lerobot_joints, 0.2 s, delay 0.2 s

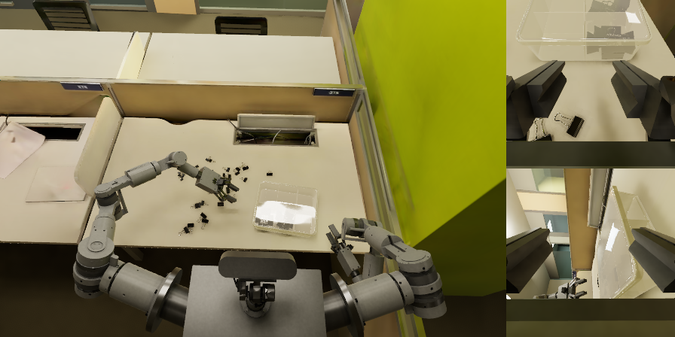R joints -54 88 -65 -95 -40 137 -132, 344 -327 133, 92 39 -6, -3 -8 -100, 72. L joints 31 61 -21 -62 -120 51 75, 506 110 126, -11 -76 -64, -99 14 0, 45. Camera -178 8 1437, 54 1 -84, 4 -100 1
{"right_j1.pos": -54.2, "right_j2.pos": 88.0, "right_j3.pos": -65.1, "right_j4.pos": -95.5, "right_j5.pos": -40.2, "right_j6.pos": 137.4, "right_j7.pos": -131.7, "right_grip.pos": 98, "left_j1.pos": 30.7, "left_j2.pos": 61.5, "left_j3.pos": -20.8, "left_j4.pos": -62.3, "left_j5.pos": -119.6, "left_j6.pos": 50.9, "left_j7.pos": 75.0, "left_grip.pos": 61}

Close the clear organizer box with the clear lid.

{"done": true}
